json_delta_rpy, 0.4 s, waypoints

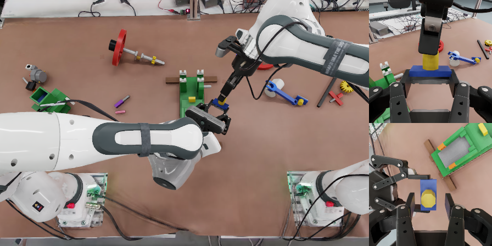R 294 -94 344, -35 37 -86, 72 -48 -50, 46. L 268 -78 307, 78 -51 -37, -54 -84 3, 56. Camera -47 30 1042, 33 2 -94, -1 -100 -3

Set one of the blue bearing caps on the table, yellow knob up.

{"right": {"position": {"x": -7.0, "y": 10.3, "z": -15.6}, "rotation": {"roll": 1.0, "pitch": 0.0, "yaw": -0.4}}, "left": {"position": {"x": -0.1, "y": 0.3, "z": -0.3}, "grip": 0.18}}
